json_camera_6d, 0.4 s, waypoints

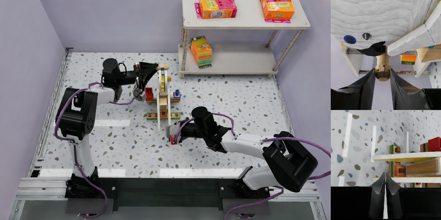R 17 70 948, -87 -2 49, -4 -99 -12, 0. L -42 -177 959, 99 -11 5, 1 50 87, 26. Camera 961, 1 -49 -87
{"right": {"position": [0.017, 0.070, 0.948], "rotation": [-0.487, 0.125, -0.864, -0.044, -0.992, -0.119], "gripper": 0.000}, "left": {"position": [-0.042, -0.177, 0.959], "rotation": [0.126, 0.861, -0.493, 0.011, 0.496, 0.868], "gripper": 0.026}}

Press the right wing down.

{"right": {"position": [0.017, 0.069, 0.948], "rotation": [-0.488, 0.126, -0.864, -0.042, -0.992, -0.121], "gripper": 0.000}, "left": {"position": [-0.039, -0.162, 0.974], "rotation": [0.134, 0.846, -0.517, -0.006, 0.522, 0.853], "gripper": 0.000}}
